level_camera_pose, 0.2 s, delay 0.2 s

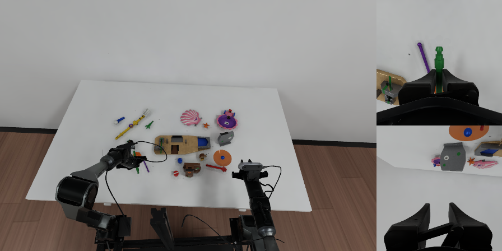R 278 845 392, 2 38 92, -100 8 -1, 26. L -237 983 437, 12 96 25, -95 18 -25, 9. Camera 1053, 2 82 57, 100 -3 0
R570711348502538592400508499026 L441746359512596525405518475009

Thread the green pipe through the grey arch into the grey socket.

R541698358459520589409503458025 L457726365530571563408505539002
